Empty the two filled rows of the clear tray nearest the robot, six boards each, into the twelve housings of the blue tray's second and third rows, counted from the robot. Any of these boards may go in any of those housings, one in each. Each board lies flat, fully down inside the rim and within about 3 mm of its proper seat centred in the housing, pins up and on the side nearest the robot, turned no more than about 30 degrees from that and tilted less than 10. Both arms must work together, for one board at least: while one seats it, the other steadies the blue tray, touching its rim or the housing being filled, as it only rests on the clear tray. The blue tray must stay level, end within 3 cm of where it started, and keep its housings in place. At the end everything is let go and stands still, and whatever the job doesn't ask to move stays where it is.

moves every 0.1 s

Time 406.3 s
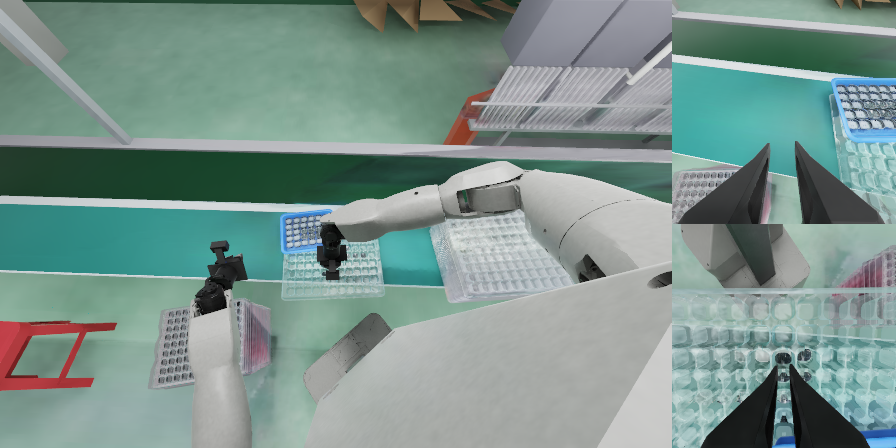C564 R497712311501594467400500496013e594612325 L417687317491565575599500512029e463642176 E462563

R502508492
R500505495
R499504498
R500504499
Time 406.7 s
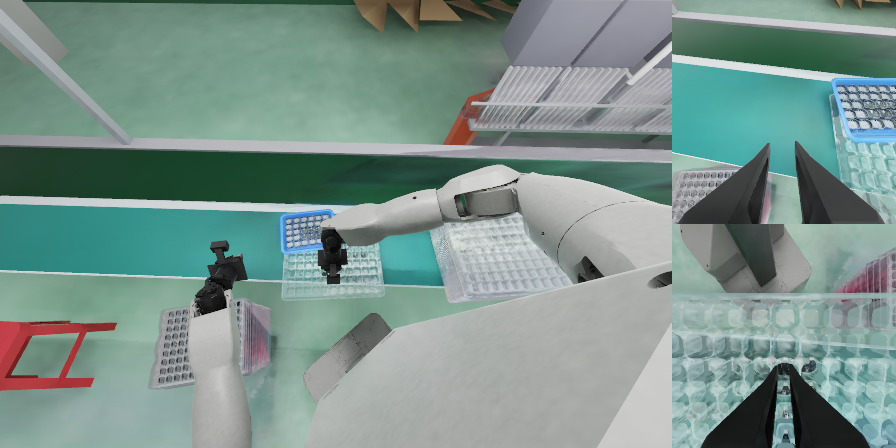C564 R497715309502594466400500496013e593613324 L417687317491565575599500512029e463642176 E462563

R500503499
hold
R500501499
R500500499499499500487
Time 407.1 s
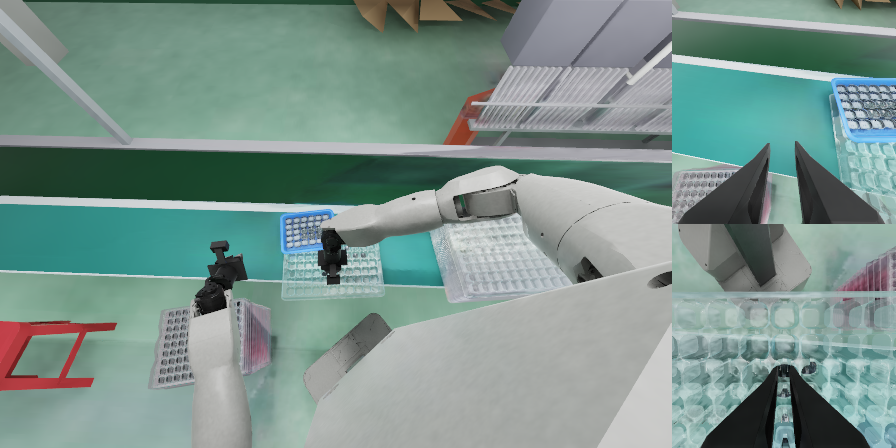C564 R497716309501594466400500496011e593614324 L417687317491565575599500512029e463642176 E462563

R500499499499499500487
R500498500500500500494
R500499500500500500494
R500498499500500500494
R500497502
R500496505
R500496506
R500496507
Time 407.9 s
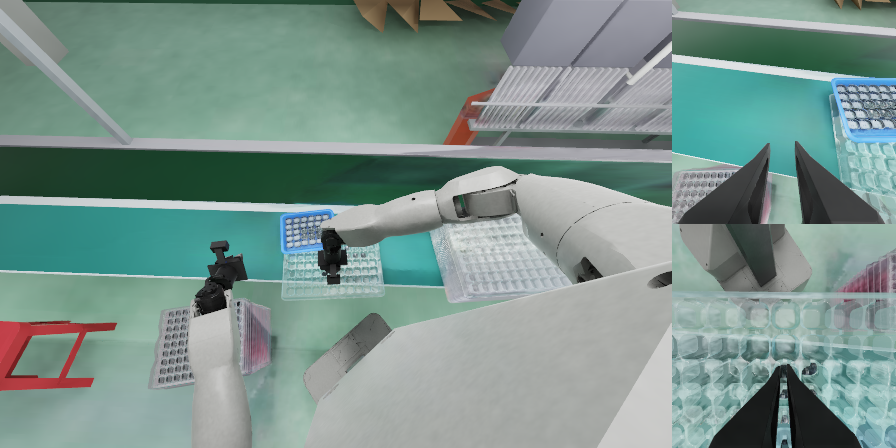C564 R497716309502594466400500495008e593614324 L417687317491565575599500512029e463642176 E462563

R499492505
R498487505
R499481504
R500477504
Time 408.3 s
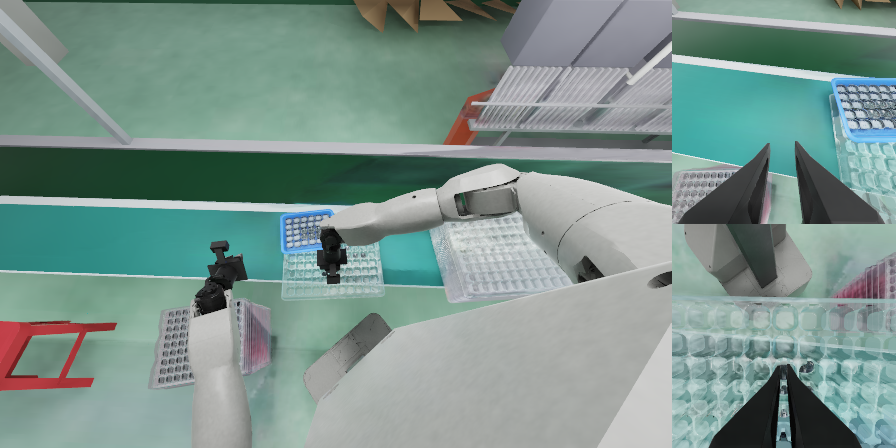C564 R497712308502594465400500494008e593613325 L417687317491565575599500512029e463642176 E462563

R500471506
R499467508501499500494
R490464513501497501494
R481463518500496501494
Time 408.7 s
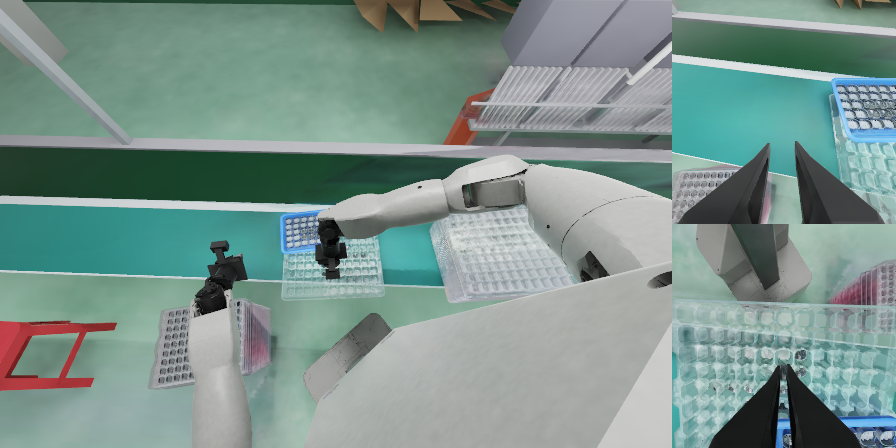C564 R497703310504594466400501492008e595609328 L417687317491565575599500512029e463642176 E462563

R475474526500497501494
R471485531501498501494
R474494525
R474495523500498501494
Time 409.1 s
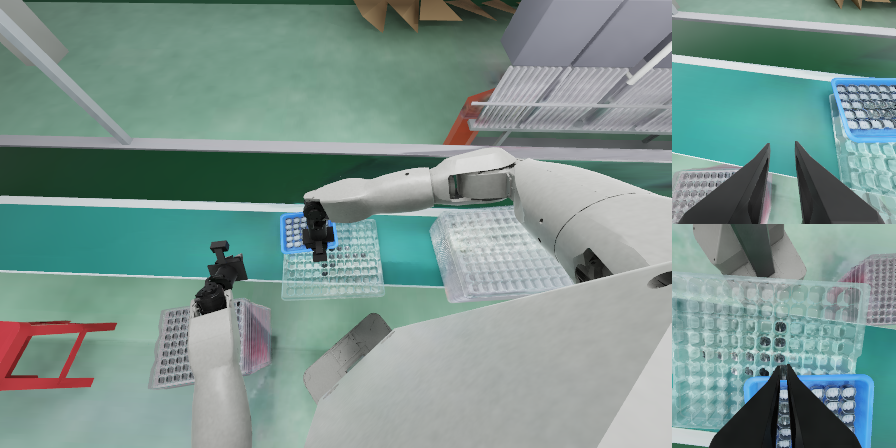C564 R485695322503594467401500489008e585607331 L417687317491565575599500512029e463642176 E462563

R473496524500497501494
R476497523
R474496523500498500494
R472495525500497500494
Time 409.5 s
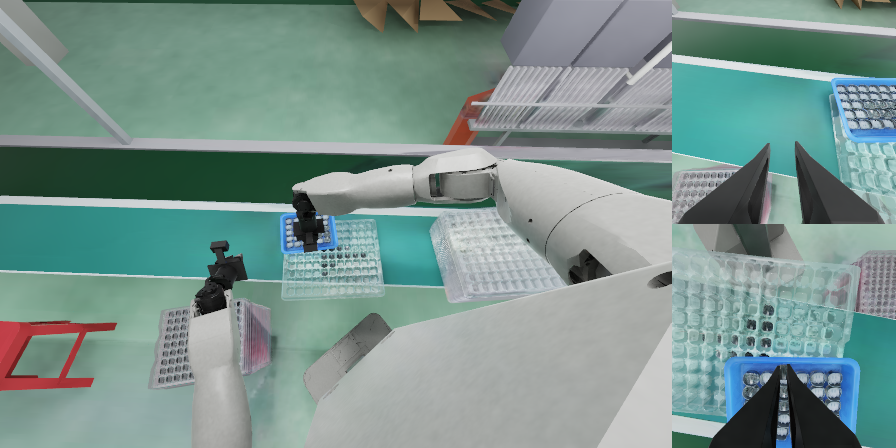C564 R478697330506594466401500485008e575608331 L417687317491565575599500512029e463642176 E462563

R473495524
R472495523500498501494
R474496522500497500494
R477497520
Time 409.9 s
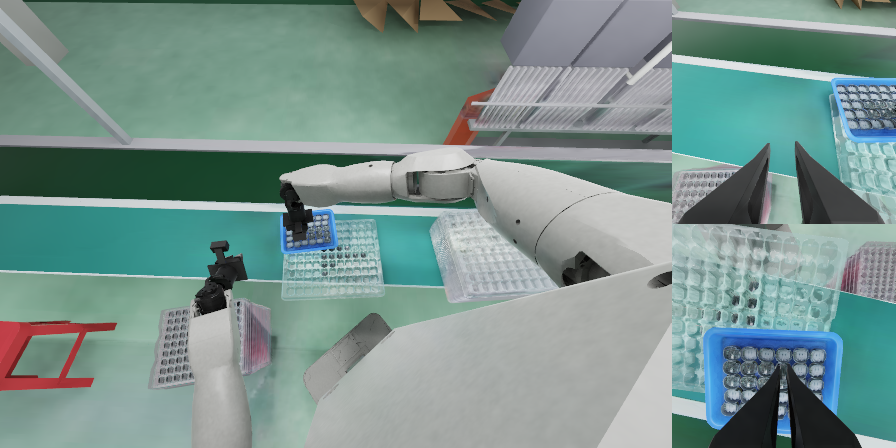C564 R469697338507594466402501482008e564607331 L417687317491565575599500512029e463642176 E462563

R479498516
R483501512
R487503510
R491501507
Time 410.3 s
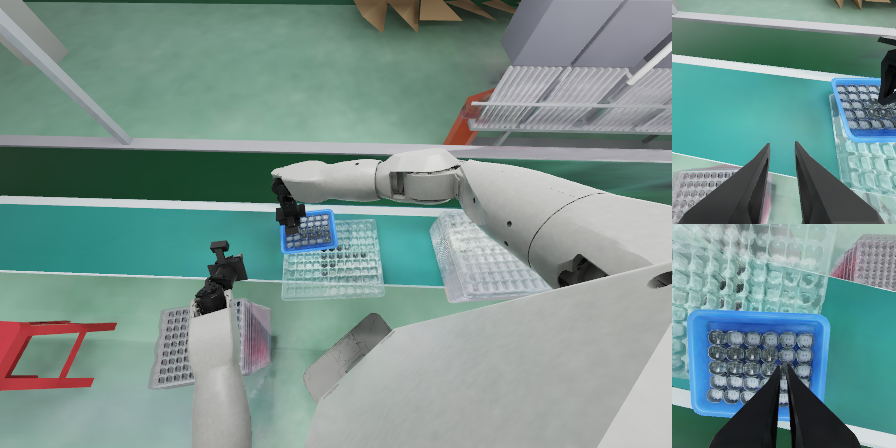C564 R463698344507594467402501481008e555607330 L417687317491565575599500512029e463642176 E462563

R496501501
R499503498
R501504498
R501505498
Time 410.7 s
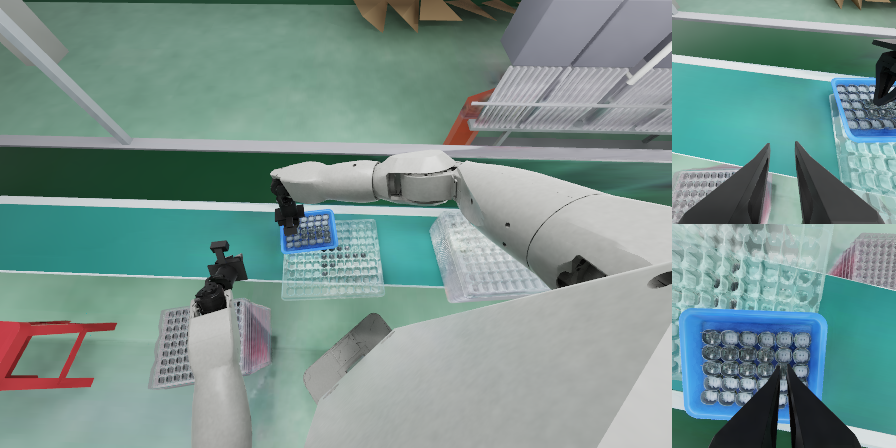C564 R461699344506594467402500482008e553607329 L417687317491565575599500512029e463642176 E462563

R501504497
R501504497
R501504498
hold
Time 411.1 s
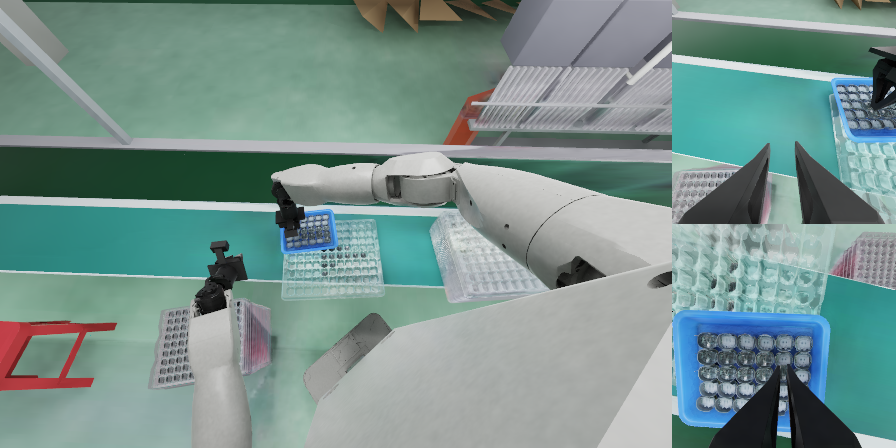C564 R462701343507594467402500482008e553608329 L417687317491565575599500512029e463642176 E462563

hold
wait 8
R501501498
R501503497
R501505496
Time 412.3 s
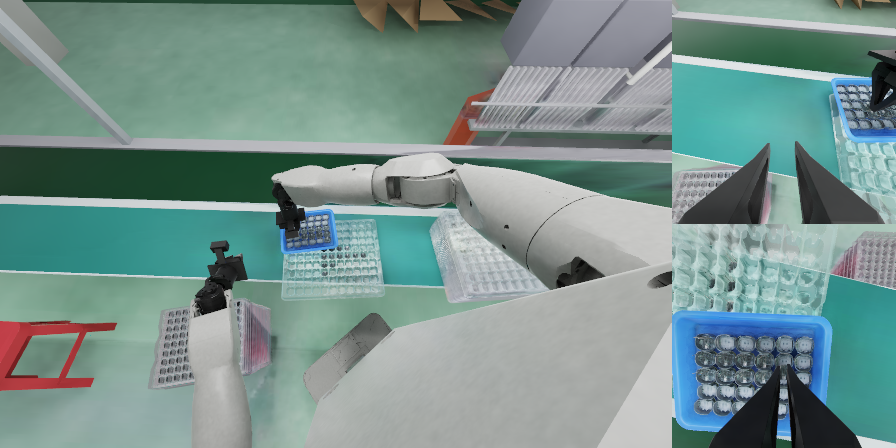C564 R462702343506594467402500481008e553608328 L417687317491565575599500512029e463642176 E462563

R501505495
R501505496
R500504497
R500502498
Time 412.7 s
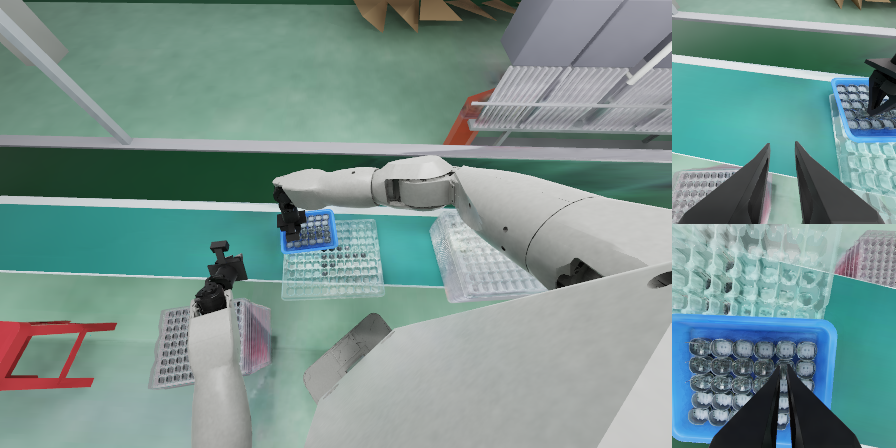C564 R462705341507594467402500481008e553609327 L417687317491565575599500512029e463642176 E462563

hold
hold
R500498500
R500498500
R500498500
R500498500
R500498500
hold
hold
R500498501
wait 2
R500499500
R500500500
R499501500
R499502500
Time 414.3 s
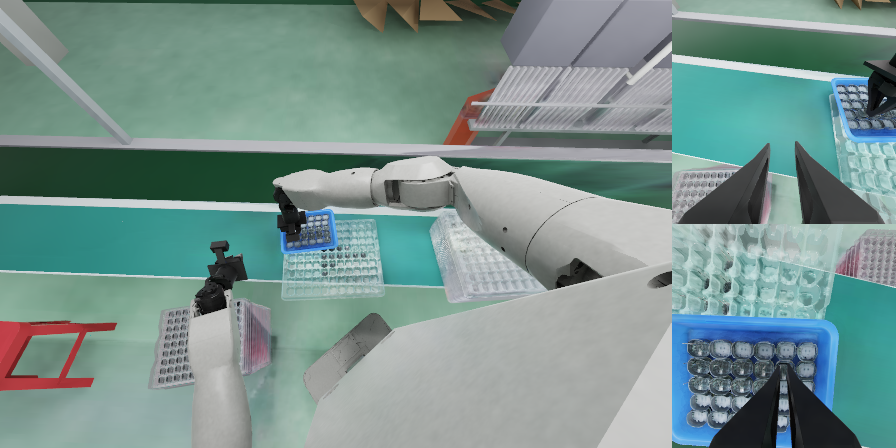C564 R462705341507594467402500482008e553610327 L417687317491565575599500512029e463642176 E462563

R499502500
R499502499
hold
hold
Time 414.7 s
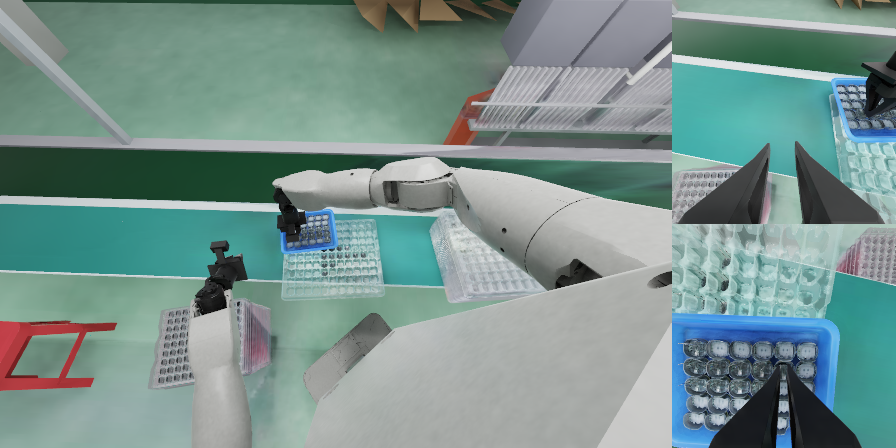C564 R462706341507594467402500482008e552610327 L417687317491565575599500512029e463642176 E462563

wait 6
R500499501500499500514
R500499500500499500507
hold
R499497500
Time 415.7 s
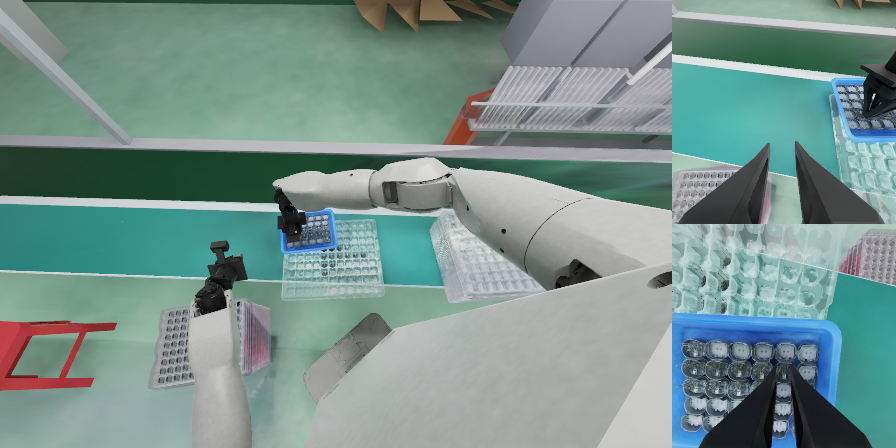C564 R462707341507594467402500481015e552610327 L417687317491565575599500512029e463642176 E462563

R499498501
R500498501
R499495502
R500493504500501500500
R500488505
R502484504
R514486496500502500500
R527490491500504500500
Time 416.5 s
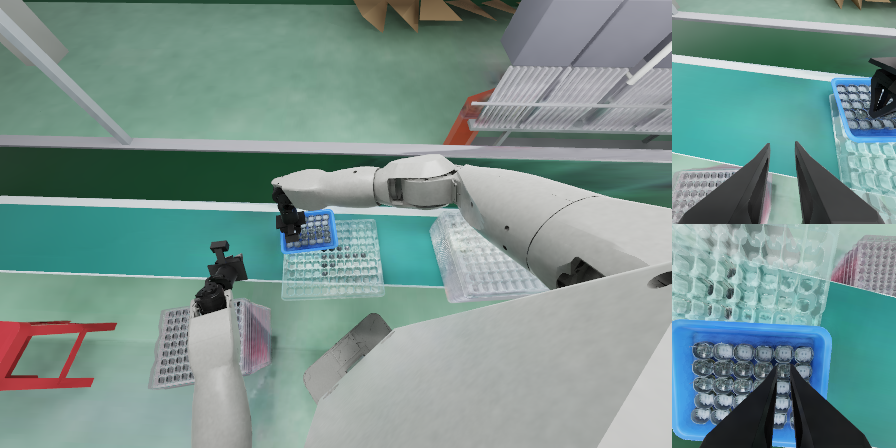C564 R463701339505594467402499481014e556609328 L417687317491565575599500512029e463642176 E462563

R531496490500503500500
R536502488500503499500
R537503483500504499500
R532501484499503499500
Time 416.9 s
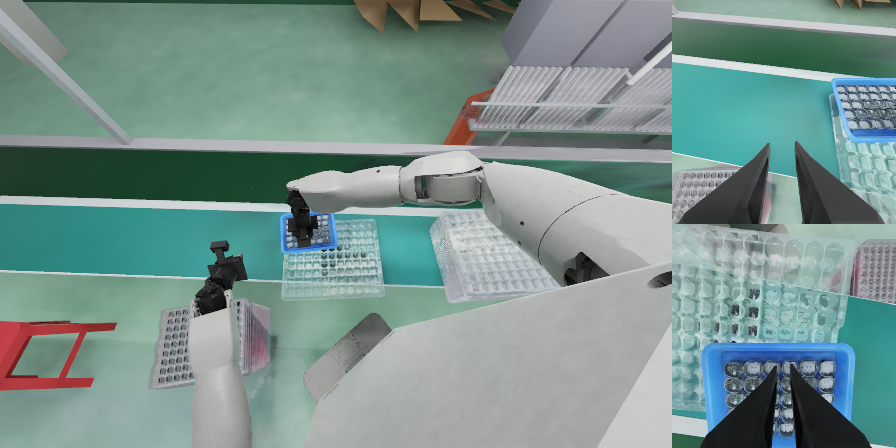C564 R474701333504594466401499486014e571609330 L417687317491565575599500512029e463642176 E462563

R532501486500503499500
R533500485500504499500
R531498486
R533503486500503499500
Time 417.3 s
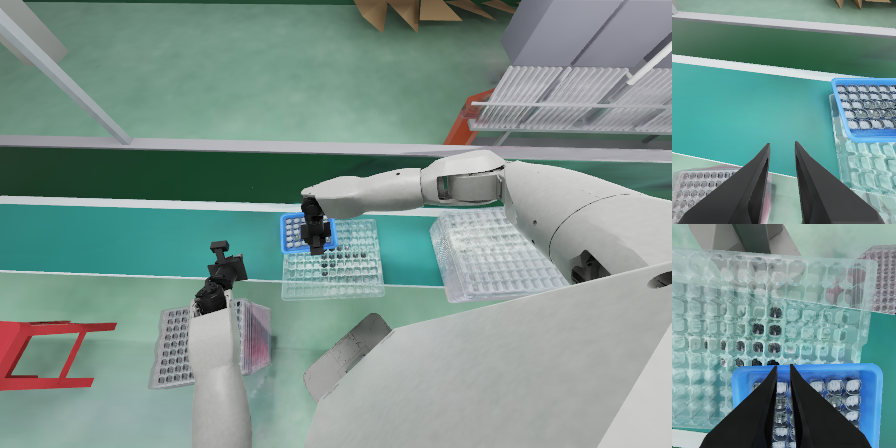C564 R485701327503594466401500490014e583609330 L417687317491565575599500512029e463642176 E462563

R531504485500503500500
R529504485500503499500
R520503491
R513505494
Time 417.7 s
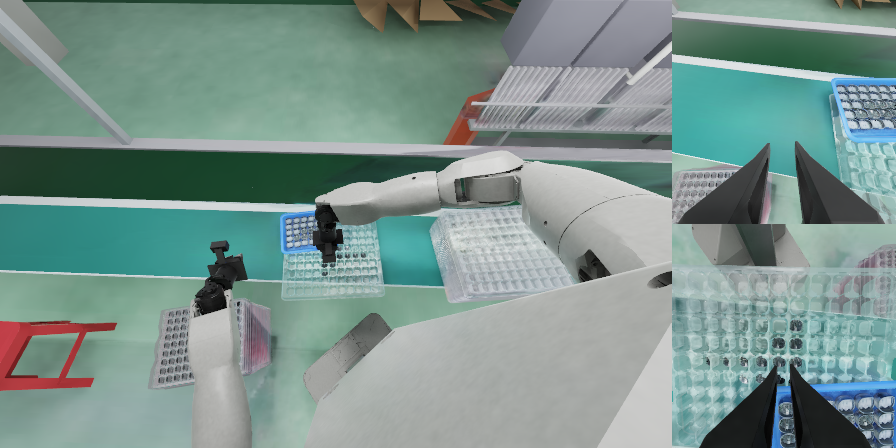C564 R495703322503594466400501493014e592608329 L417687317491565575599500512029e463642176 E462563

R510507494500502500500
R509507493500503500500
R508506494
R507507496
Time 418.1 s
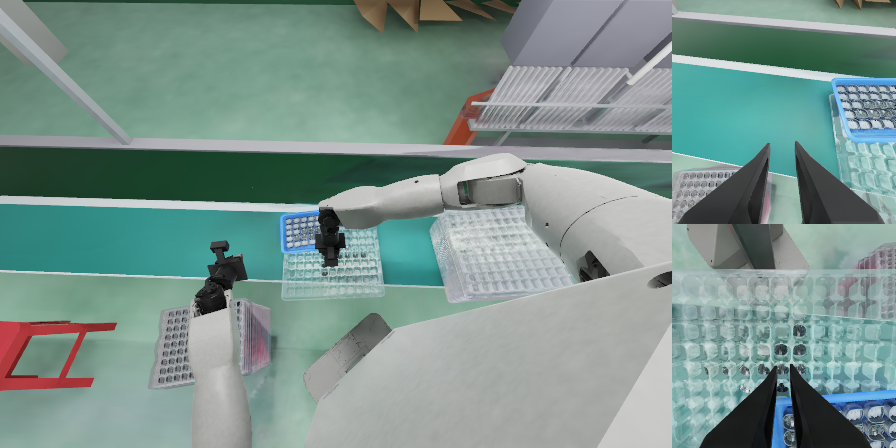C564 R496706320501594466400500495014e593609328 L417687317491565575599500512029e463642176 E462563

R504506497
R501506498
R501505498
R501505498
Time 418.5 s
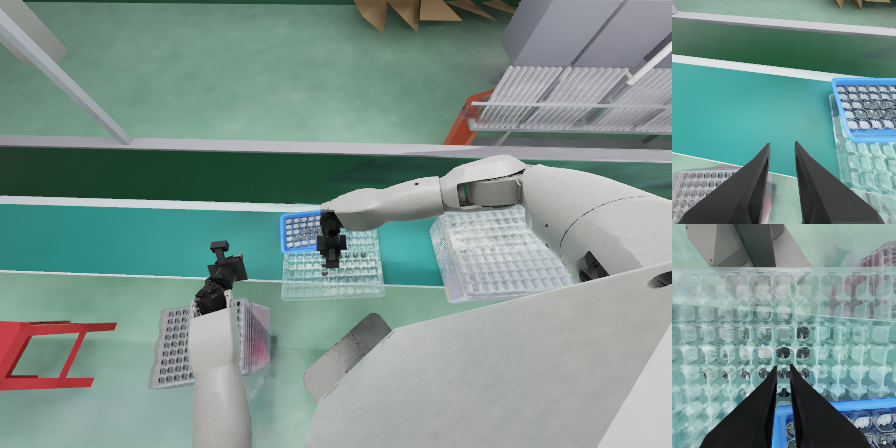C564 R497708319501594466400500495014e593610328 L417687317491565575599500512029e463642176 E462563

R500505497
R501503498
hold
hold
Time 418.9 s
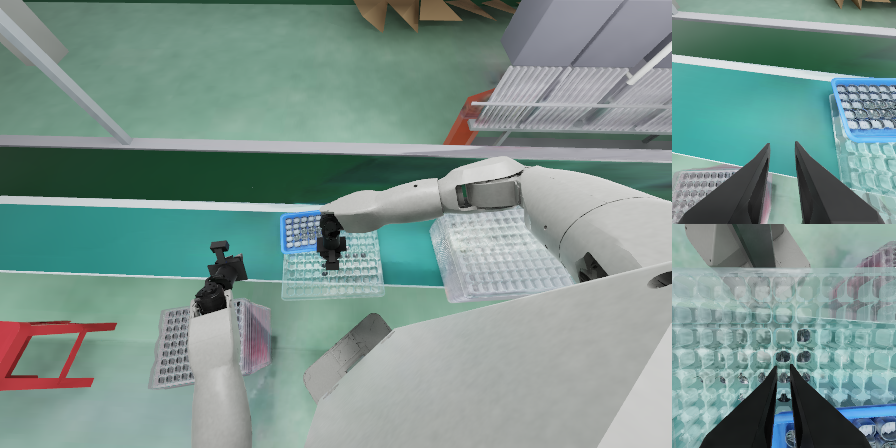C564 R497709318502594466400500495014e593610327 L417687317491565575599500512029e463642176 E462563

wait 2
R500505500500505500500
R499510498500509500500
R501508497499507500500
R502506495
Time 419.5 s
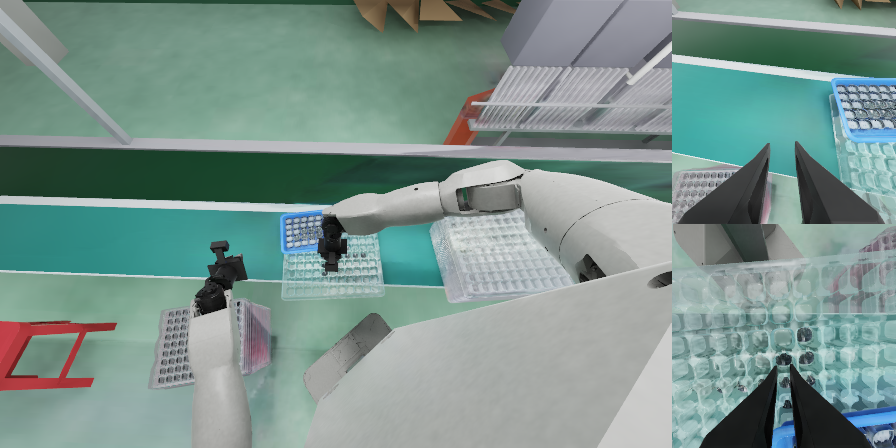C564 R497713318499594467400500503014e594612326 L417687317491565575599500512029e463642176 E462563

R501505495
R501504497
R500503496
R500504495
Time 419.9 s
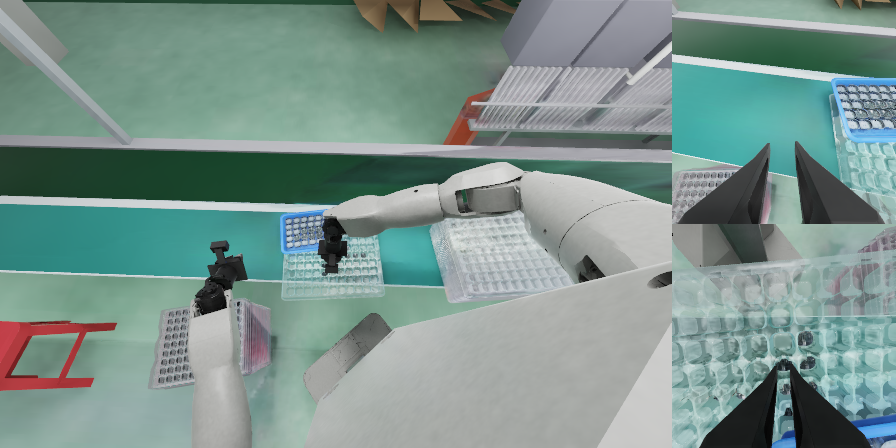C564 R497714317498594466400499504014e594612325 L417687317491565575599500512029e463642176 E462563

R500504496
R500504497500499499500
R500502498
R500501499
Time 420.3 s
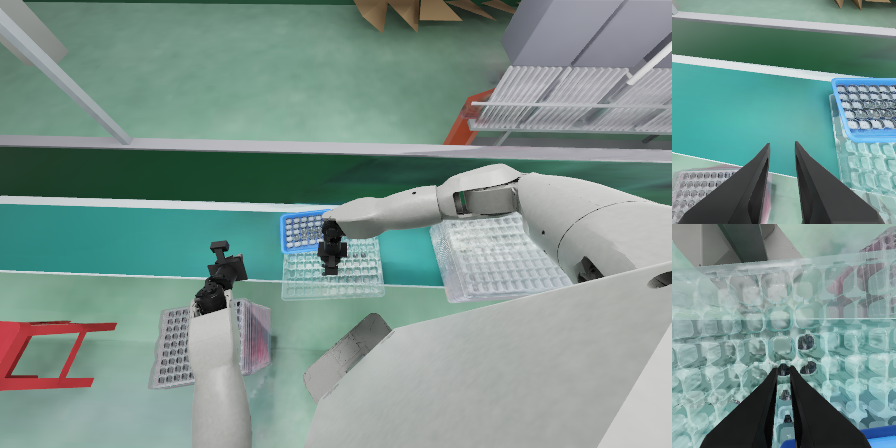C564 R497716316499594466400500504014e593613324 L417687317491565575599500512029e463642176 E462563

hold
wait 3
R500498500500502500500
R500497501500505500500
R501497501500506500500
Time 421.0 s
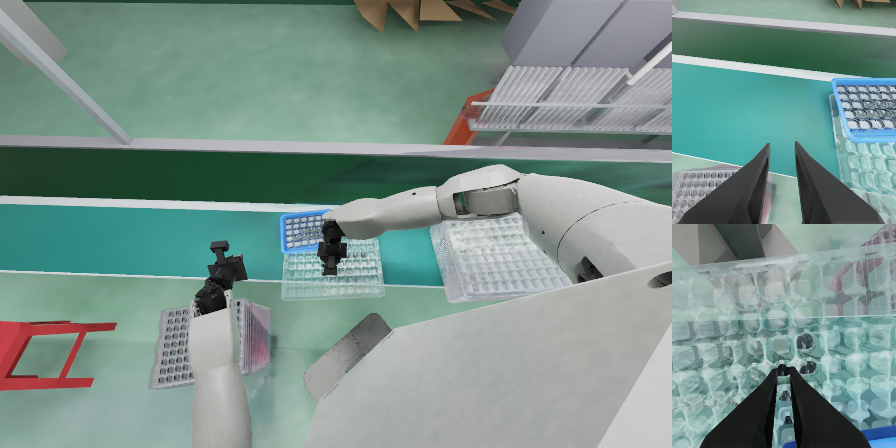C564 R496716316498594467400500506014e593614324 L417687317491565575599500512029e463642176 E462563

R502498500499505500500
R502497500499503500486
R502497500500501500486
R501497501500501500494
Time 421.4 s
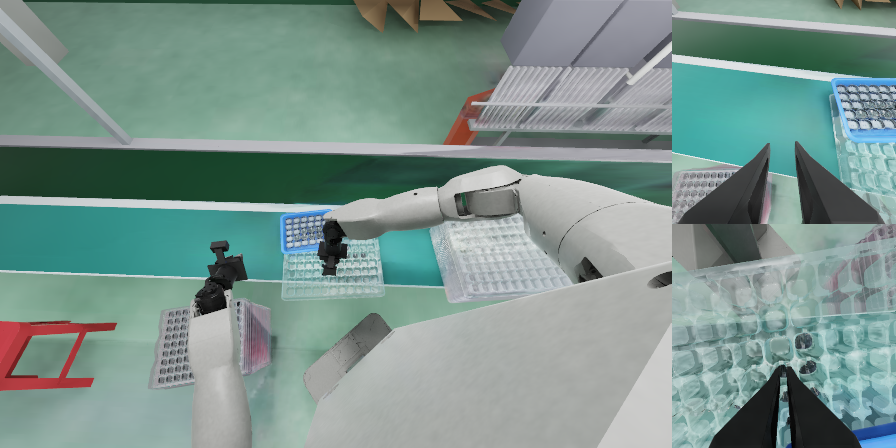C564 R496716316496594466401500510008e594614324 L417687317491565575599500512029e463642176 E462563

R500497501500500500494
R500497501500500500494
R500497501
R500498501
hold
hold
hold
hold
R500498500
R500498500
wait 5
R500498501
R501498503
R500498505
R500497506
R498492504
R498488503
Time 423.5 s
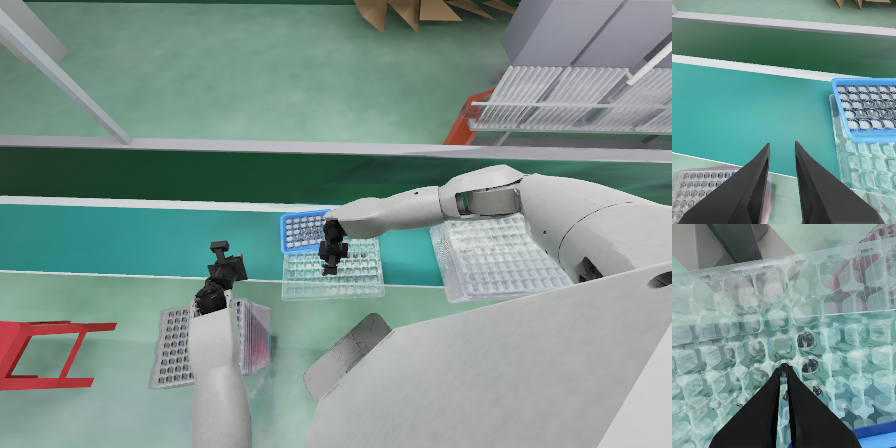C564 R497716317497594466401500510008e594613324 L417687317491565575599500512029e463642176 E462563

R499483503
R499478503
R498471504501497501494
R498467505501495501494
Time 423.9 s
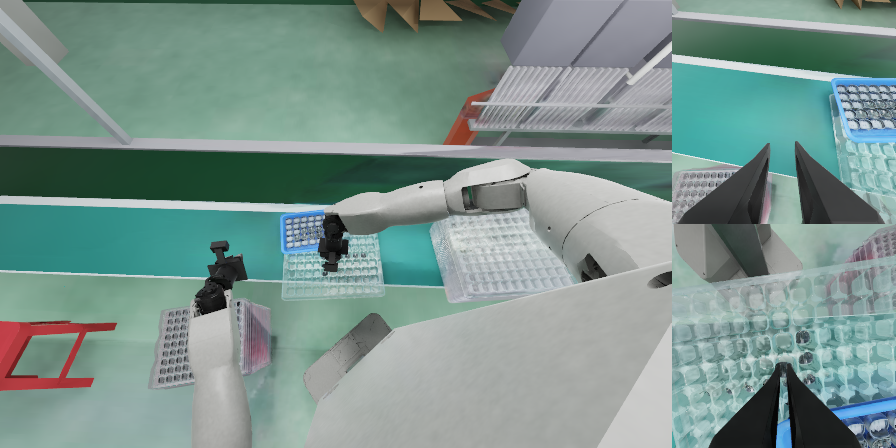C564 R497708317498594466400501508008e596610327 L417687317491565575599500512029e463642176 E462563

R489463511500494501494
R480462516500494501494
R472473523501494501494
R469486527501495501494
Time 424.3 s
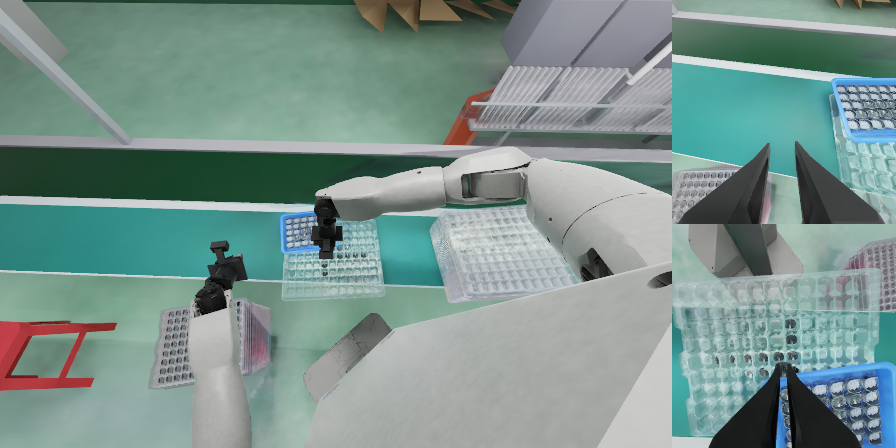C564 R491696325500594466400500500008e592606331 L417687317491565575599500512029e463642176 E462563

R471494522500496501494
R472496521500496501494
R471498522500495500494
R474498520500495500494
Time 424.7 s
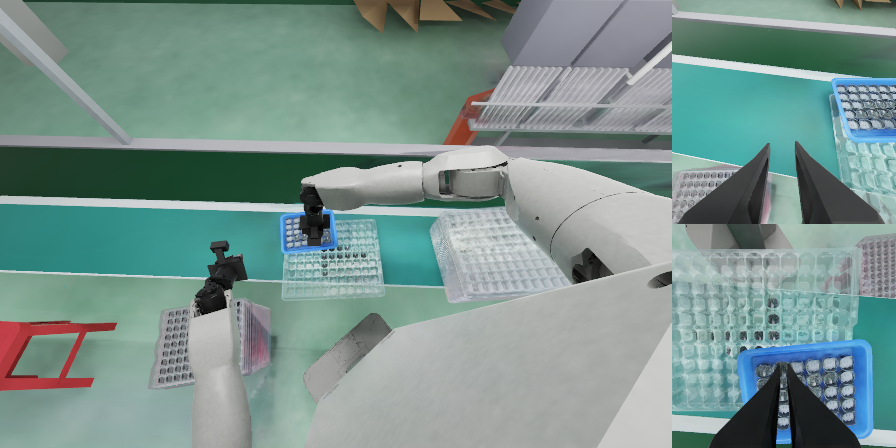C564 R483696334502594466400500495008e582607332 L417687317491565575599500512029e463642176 E462563

R471497519500495501494
R469496522500495501494
R472497521500496500494
R471496520501496500494
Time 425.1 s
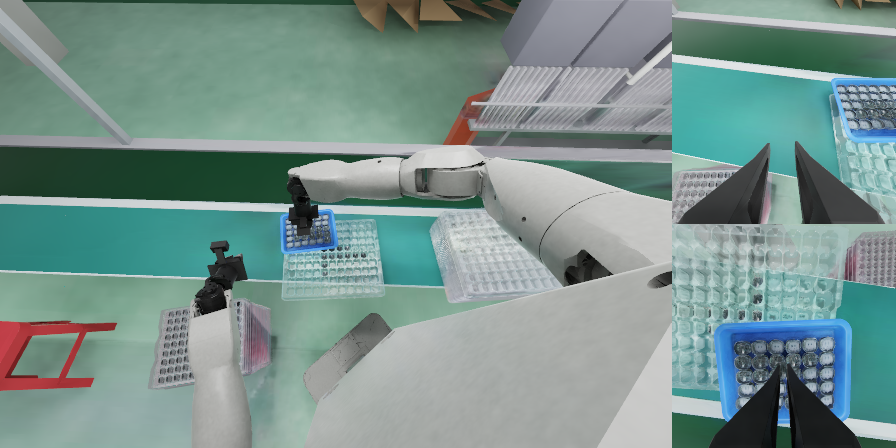C564 R472696343504594466401500489008e567607332 L417687317491565575599500512029e463642176 E462563

R473498520501495500494
R475498519500495500494
R477499514
R481501511
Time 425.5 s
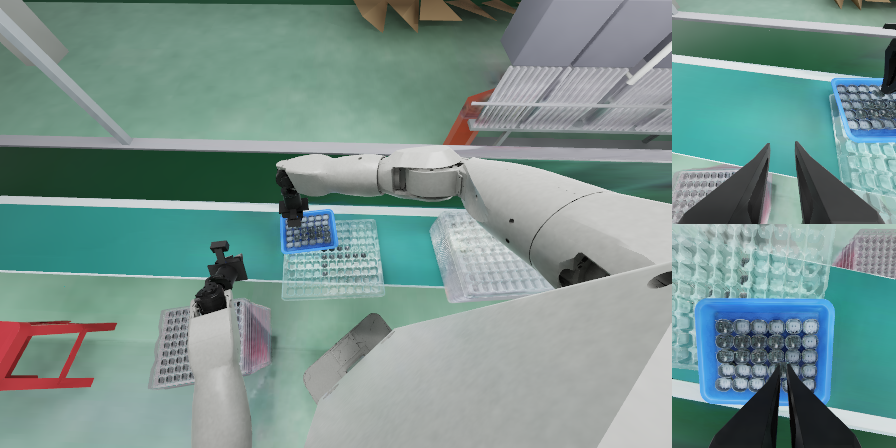C564 R464696350506594466401500484008e555606331 L417687317491565575599500512029e463642176 E462563

R484503507
R489502504
R494503499
R498505496
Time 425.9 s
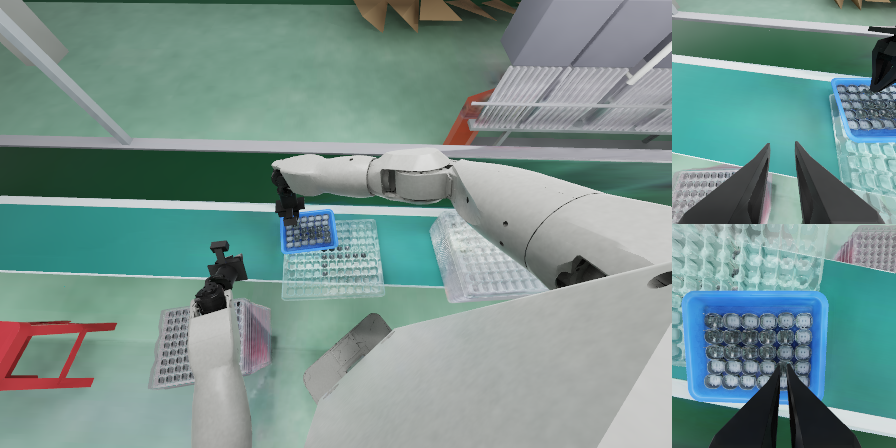C564 R461698352506594466401500484008e550606330 L417687317491565575599500512029e463642176 E462563

R500506496
R500506496
R499504496
R499504495
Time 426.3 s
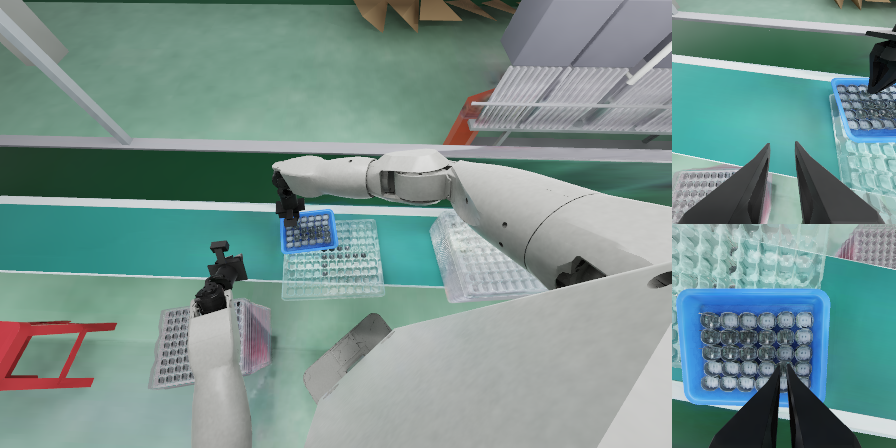C564 R461700351506594466401500484008e549606329 L417687317491565575599500512029e463642176 E462563

R499505496
R500503497
R499501497
R499499498
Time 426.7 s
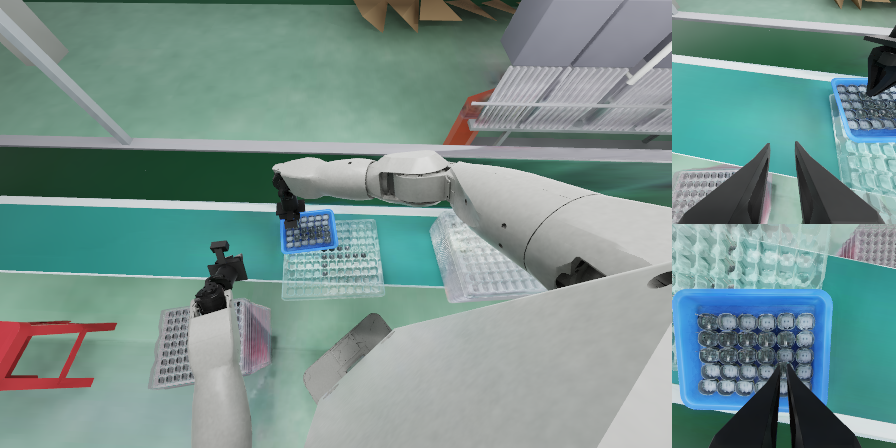C564 R461701351506594466401501484008e549607329 L417687317491565575599500512029e463642176 E462563

R499499498
R499499498
hold
R499502496
R499504494
R499505492
R499505492
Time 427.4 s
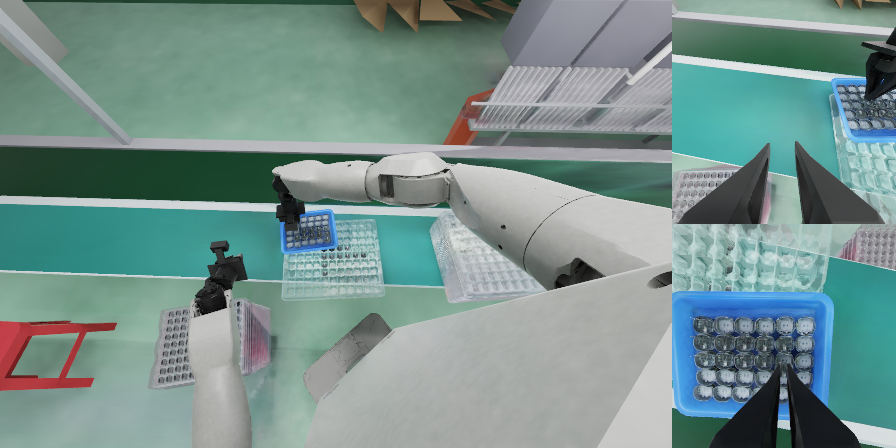C564 R461703349506594466401500483008e549607328 L417687317491565575599500512029e463642176 E462563

R500504494
R500504496
R500504498
R499502498
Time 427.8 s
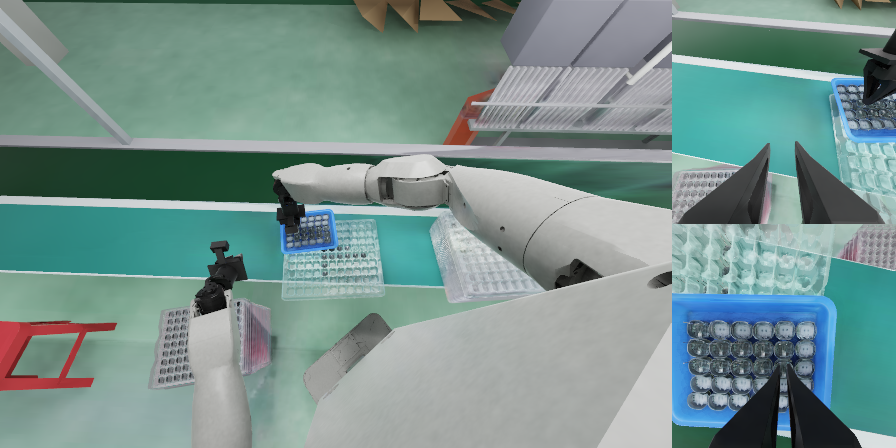C564 R461704348506594466401500483008e549608327 L417687317491565575599500512029e463642176 E462563

R499500499
hold
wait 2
R500499502
R500500502
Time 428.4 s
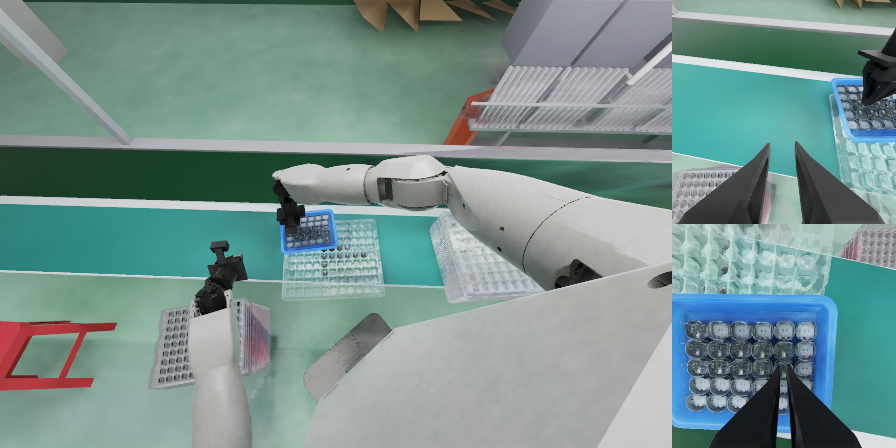C564 R461705348506594466401500484008e548608327 L417687317491565575599500512029e463642176 E462563

R500501501
R500502500
R500503500
R500503499
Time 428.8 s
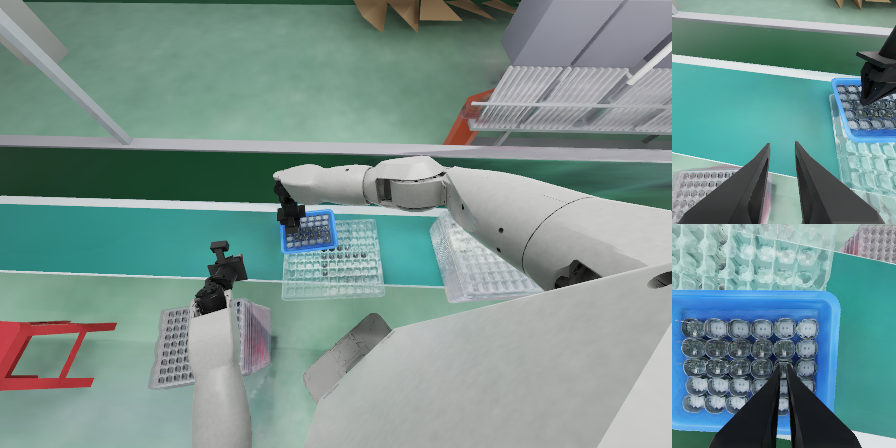C564 R461706348506594466401500484008e547609326 L417687317491565575599500512029e463642176 E462563

R500501499
hold
hold
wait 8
R500499500500500500514
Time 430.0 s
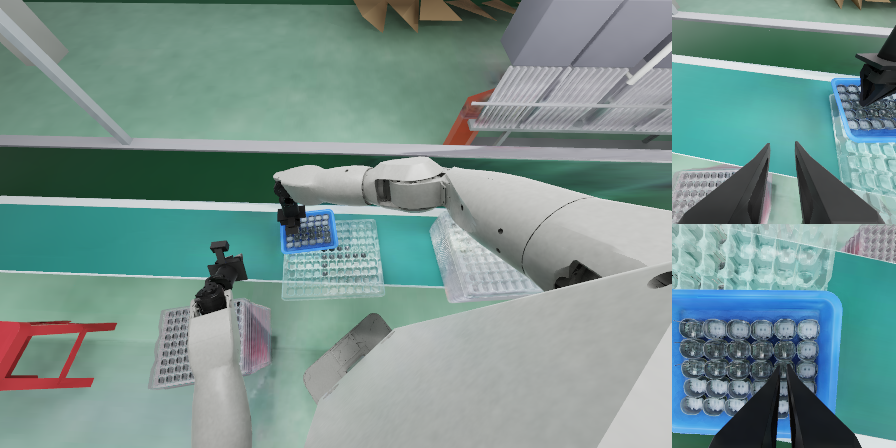C564 R461707348506594466401500484008e547609326 L417687317491565575599500512029e463642176 E462563

R500498500500500500507
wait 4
R500497502
R499496504500501501500
R500489505
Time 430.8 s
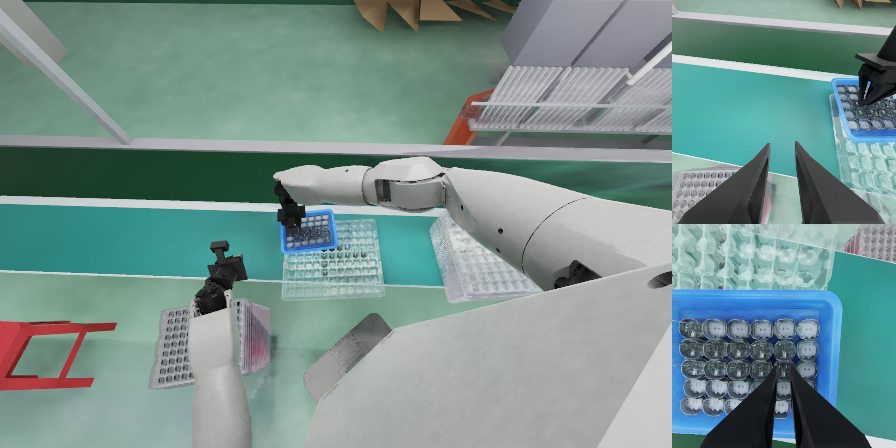C564 R461707348506594466401500484014e548609326 L417687317491565575599500512029e463642176 E462563

R501483504
R510486492500502500500
R519490481500504500500
R525494477500503500500
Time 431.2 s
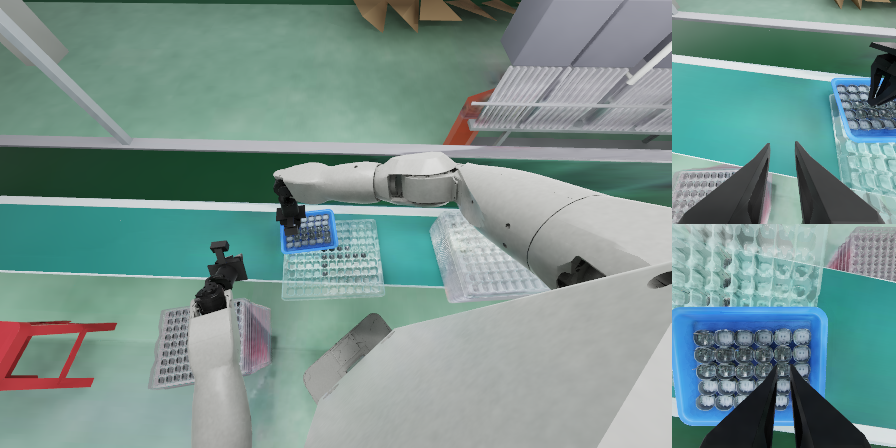C564 R462700344503594467401498486014e556608329 L417687317491565575599500512029e463642176 E462563

R530500475500503499500
R530503471500503498500
R528502472
R526500472499502500500
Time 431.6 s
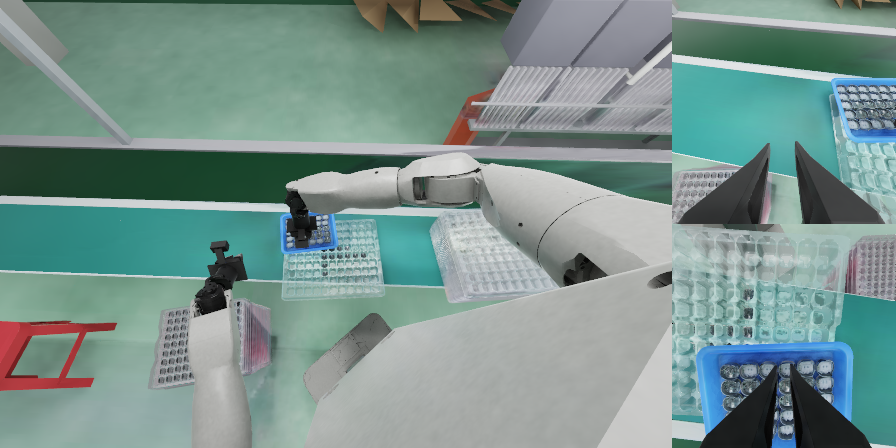C564 R473701333503594466401499489014e570610330 L417687317491565575599500512029e463642176 E462563

R526500472500503500500
R528501473500503499500
R528502473500503499500
R526503473500503500500
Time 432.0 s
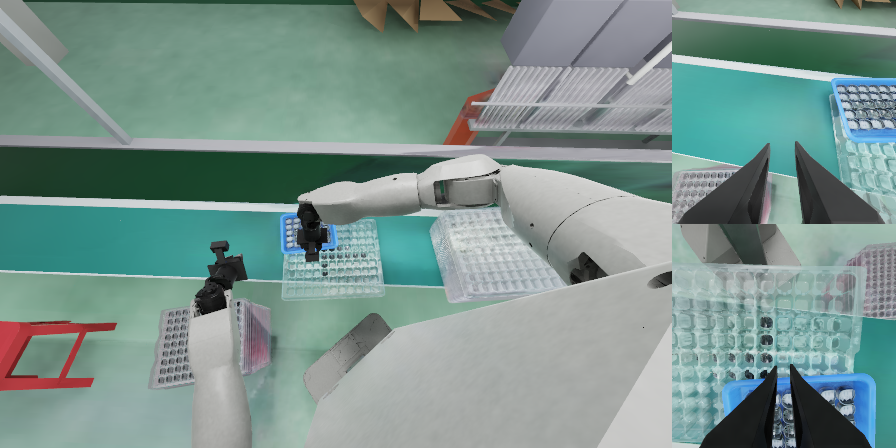C564 R482702322502594466400500493014e581611329 L417687317491565575599500512029e463642176 E462563

R523502475
R516502485500502499500
R511505489
R508507489500502500500
